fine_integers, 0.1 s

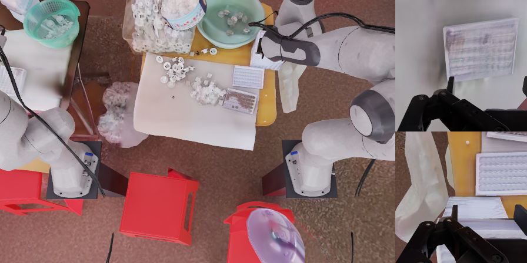R 369 -319 159, -1 1 -100, 16 99 1, 74. L 358 811 85, 0 9 -100, -98 19 2, 87. Camera -246 -28 1251, 28 0 -96, -1 -100 0
36946,-31950,15906,-2453,-31251,-190,7411,35810,81068,8539,-19603,23796,1043,8723

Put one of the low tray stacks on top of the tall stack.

37969,-32464,15897,-2342,-31322,34,7351,35358,82448,6926,-20487,23646,542,8721
